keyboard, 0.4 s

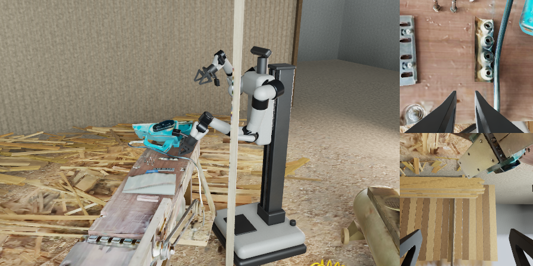R -10 446 2144, -75 60 -26, 34 2 -94, 89. L -105 755 1751, -58 79 19, 14 -13 98, 20. Camera 818, 0 34 94, 100 0 0

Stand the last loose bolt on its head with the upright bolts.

L> d1 f1 s1
